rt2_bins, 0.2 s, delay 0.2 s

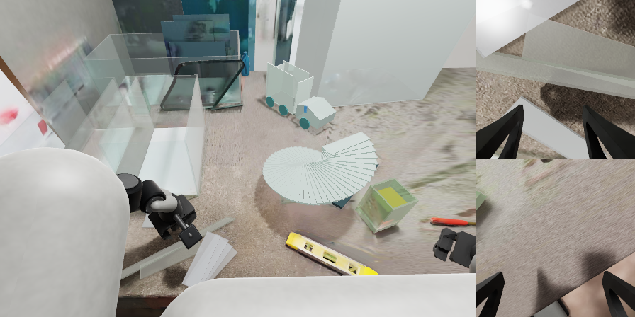R 270 -439 98, 35 -23 -91, -54 -84 0, 89. L 386 232 42, 0 -2 -100, -65 76 -2, 54. Base. Camera 65 58 650, 70 1 -71, -1 -100 -2

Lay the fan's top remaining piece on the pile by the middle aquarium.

0 128 128 128 128 128 128 2 120 124 128 128 128 97 100 128 128 128
